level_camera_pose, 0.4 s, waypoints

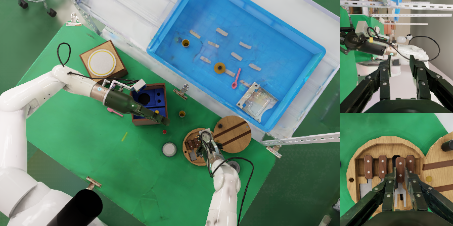R 158 1492 109, -7 92 39, 95 -5 30, 16. L -12 1210 165, 92 1 -40, 1 -100 -1, 34. Camera 1539, 0 99 16, 100 0 0
R540873277493592539595495530016 L497802291592501460501400499034

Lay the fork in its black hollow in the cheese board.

R538875278493592539595495530001 L497803291592501460500400498034
